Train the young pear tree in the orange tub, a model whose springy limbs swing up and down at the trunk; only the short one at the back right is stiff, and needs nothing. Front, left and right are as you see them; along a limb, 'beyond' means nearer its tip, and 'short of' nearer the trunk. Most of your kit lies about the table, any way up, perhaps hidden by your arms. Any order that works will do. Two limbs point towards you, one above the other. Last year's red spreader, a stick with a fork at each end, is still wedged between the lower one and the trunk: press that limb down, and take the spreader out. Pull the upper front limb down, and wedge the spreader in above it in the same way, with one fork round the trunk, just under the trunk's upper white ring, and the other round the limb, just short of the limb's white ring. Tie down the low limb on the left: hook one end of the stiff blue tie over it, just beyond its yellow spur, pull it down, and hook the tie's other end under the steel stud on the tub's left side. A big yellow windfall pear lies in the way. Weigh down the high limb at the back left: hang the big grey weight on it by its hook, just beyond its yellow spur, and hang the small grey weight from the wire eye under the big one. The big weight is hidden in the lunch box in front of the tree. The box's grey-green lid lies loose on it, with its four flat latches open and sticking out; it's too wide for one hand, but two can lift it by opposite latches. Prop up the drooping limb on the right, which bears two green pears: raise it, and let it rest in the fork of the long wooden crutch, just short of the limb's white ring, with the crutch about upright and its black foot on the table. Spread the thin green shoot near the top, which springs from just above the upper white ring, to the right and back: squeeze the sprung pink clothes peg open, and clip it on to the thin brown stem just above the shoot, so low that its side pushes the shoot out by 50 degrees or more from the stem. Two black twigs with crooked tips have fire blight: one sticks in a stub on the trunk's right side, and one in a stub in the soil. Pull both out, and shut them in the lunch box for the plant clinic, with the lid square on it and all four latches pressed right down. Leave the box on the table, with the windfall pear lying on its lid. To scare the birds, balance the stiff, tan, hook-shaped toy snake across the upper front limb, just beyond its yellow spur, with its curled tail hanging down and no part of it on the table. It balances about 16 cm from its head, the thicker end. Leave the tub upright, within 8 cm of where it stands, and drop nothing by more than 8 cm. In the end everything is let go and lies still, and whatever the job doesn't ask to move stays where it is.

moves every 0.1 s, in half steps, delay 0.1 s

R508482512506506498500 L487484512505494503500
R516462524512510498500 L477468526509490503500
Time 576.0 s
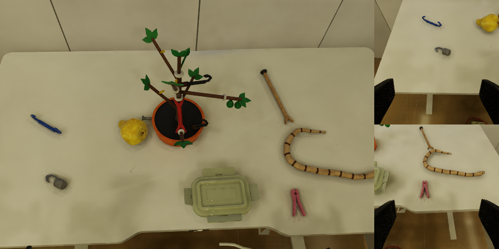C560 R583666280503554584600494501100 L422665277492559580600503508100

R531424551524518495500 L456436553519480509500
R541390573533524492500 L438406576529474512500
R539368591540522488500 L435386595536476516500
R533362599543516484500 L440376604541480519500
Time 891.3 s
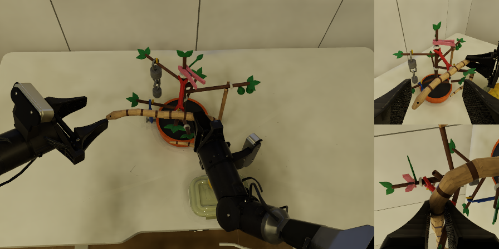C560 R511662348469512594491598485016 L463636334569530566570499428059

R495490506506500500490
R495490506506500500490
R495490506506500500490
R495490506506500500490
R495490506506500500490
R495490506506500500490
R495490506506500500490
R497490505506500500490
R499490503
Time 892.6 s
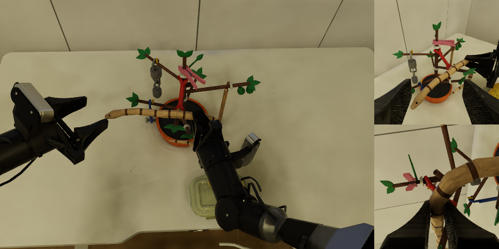C560 R510662349469510594491599487016 L463636334569530566570499428059

R501494502
R501494502
R501494502
R501494502
R501496502
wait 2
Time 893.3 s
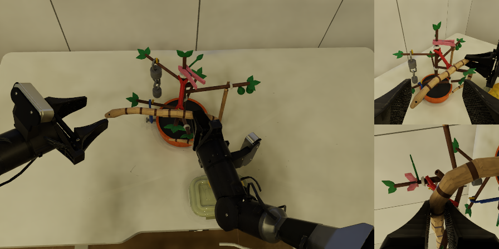C560 R510661349469509595491599488016 L463636334569530566570499428059

hold
R502504499
R501508497499500498490
R503510497
R503512497
R504508499
R502504499500500500490
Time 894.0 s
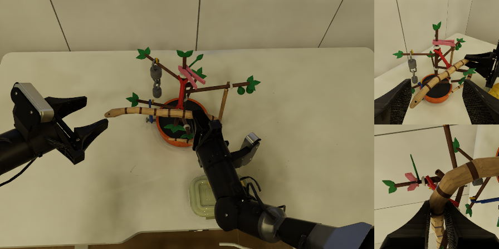C560 R510661349469508595491599488016 L463636334569530566570499428059

R504508499499500498514
R505512496
R505514496497500497509
R505516496
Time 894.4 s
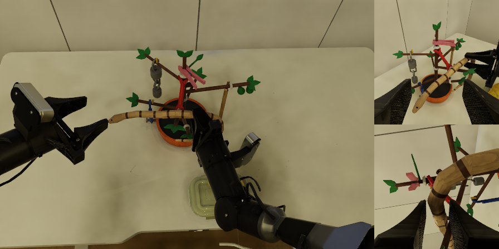C560 R510661349469507595490599489027 L463636334569530566570499428059

R505518496496500495506
R505520496496500495506
R505520496496500495513
R505520496497500497510
